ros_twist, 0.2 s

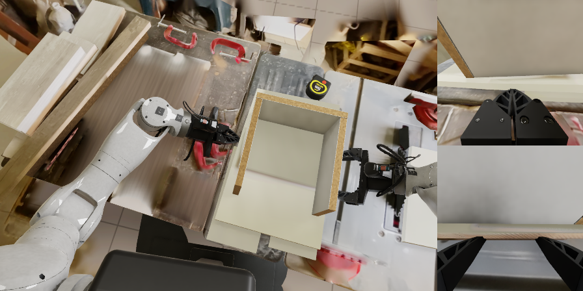R 347 -316 8, 9 85 -52, 100 -10 0, 89. L 411 -38 9, 3 -90 -43, -99 2 -11, 0. Camera 107 -28 801, 33 5 -94, 15 -99 0

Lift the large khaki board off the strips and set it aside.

right_twist: {linear: {x: 0.000, y: 0.010, z: 0.001}, angular: {x: 0.00, y: 0.00, z: 0.00}}
right_gripper: {position: 0.089}
left_twist: {linear: {x: 0.000, y: -0.003, z: 0.003}, angular: {x: 0.00, y: 0.00, z: 0.00}}
left_gripper: {position: 0.000}
